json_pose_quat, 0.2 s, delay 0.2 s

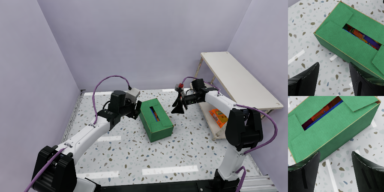R 409 -143 158, 17 87 -47, 93 -30 -22, 60. L 380 91 202, 67 -54 -51, -61 -79 3, 59. Camera -89 68 812, 68 -4 -73, -6 -100 0
{"right": {"position": [0.409, -0.143, 0.158], "rotation": [0.373, -0.724, -0.458, -0.356], "gripper": 0.060}, "left": {"position": [0.380, 0.091, 0.202], "rotation": [0.172, 0.823, -0.273, 0.466], "gripper": 0.059}}

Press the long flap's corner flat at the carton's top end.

{"right": {"position": [0.421, -0.160, 0.191], "rotation": [0.352, -0.695, -0.480, -0.403]}, "left": {"position": [0.372, 0.104, 0.229], "rotation": [0.176, 0.800, -0.281, 0.500], "gripper": 0.060}}
